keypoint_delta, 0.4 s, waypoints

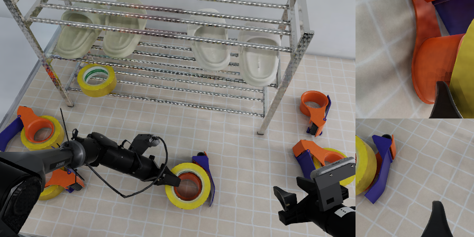R 242 577 198, -27 67 69, 93 0 37, 51. L -18 703 263, 79 60 -13, 49 -75 -44, 42. Camera 768, 0 84 55, 100 0 0

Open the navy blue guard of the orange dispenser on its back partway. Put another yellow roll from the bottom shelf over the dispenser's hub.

R500500500504500501496500498 L496515500481531525519470477
